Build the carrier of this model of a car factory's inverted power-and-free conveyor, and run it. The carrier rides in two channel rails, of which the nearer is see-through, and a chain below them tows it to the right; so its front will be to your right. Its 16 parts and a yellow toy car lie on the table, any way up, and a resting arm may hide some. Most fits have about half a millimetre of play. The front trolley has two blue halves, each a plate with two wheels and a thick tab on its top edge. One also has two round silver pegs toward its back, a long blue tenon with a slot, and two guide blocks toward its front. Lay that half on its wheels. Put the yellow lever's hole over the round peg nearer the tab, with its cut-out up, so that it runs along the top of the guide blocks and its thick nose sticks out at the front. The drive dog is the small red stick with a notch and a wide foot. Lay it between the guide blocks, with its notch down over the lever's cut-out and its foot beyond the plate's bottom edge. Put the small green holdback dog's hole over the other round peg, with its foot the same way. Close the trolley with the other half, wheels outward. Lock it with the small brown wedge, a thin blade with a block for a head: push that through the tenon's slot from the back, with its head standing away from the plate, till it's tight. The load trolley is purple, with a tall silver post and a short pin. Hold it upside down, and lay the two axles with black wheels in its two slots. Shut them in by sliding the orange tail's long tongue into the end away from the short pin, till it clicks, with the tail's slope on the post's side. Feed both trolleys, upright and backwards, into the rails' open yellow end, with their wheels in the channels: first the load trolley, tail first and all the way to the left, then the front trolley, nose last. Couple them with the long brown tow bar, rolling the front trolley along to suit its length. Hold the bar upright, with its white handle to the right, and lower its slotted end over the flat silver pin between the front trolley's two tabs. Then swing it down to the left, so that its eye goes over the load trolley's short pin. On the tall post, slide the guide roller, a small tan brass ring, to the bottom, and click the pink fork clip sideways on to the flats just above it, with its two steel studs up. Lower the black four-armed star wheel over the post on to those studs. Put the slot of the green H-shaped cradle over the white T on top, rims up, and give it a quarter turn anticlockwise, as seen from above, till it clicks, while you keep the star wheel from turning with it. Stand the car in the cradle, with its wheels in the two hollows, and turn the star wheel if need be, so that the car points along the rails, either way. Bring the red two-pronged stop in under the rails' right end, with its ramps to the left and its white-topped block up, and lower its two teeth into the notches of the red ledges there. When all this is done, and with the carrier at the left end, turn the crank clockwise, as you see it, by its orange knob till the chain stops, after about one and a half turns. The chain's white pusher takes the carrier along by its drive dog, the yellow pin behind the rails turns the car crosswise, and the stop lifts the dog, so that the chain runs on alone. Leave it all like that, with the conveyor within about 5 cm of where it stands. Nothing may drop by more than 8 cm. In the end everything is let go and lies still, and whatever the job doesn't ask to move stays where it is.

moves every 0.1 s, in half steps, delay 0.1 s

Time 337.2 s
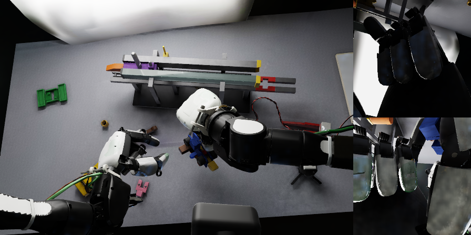C572 R494681291460576449553474419020 L469675286586526545449533579030

R462522492494498492490
R466522497494500492490
R468518492496498495490
R474514493496498495490
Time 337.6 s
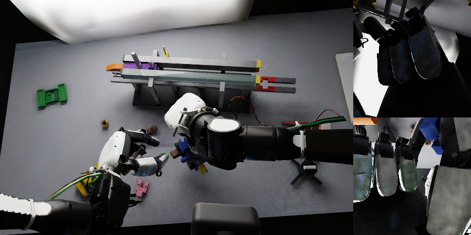C572 R489685290464576446552469420020 L469675285586526545449533579030

R479512494
R482510497497500497490
R485510497
R485508497497500497490
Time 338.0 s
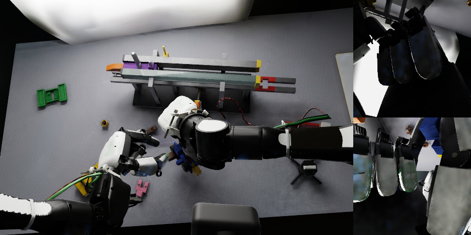C572 R486687289466576445551466421020 L469675285586526545449533579030

R486508496
R487506497
R493504498
hold
